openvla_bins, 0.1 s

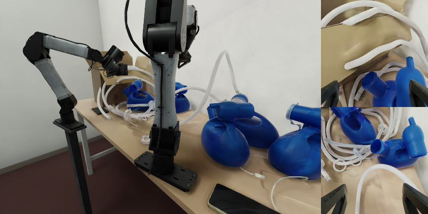R 63 -201 722, -26 47 84, 88 -25 41, 69. L -258 -220 931, 8 -1 100, 99 -7 -8, 85. Camera 333, 0 -95 -30

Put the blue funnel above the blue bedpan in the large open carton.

119 134 147 130 115 124 155 134 137 123 130 135 127 223
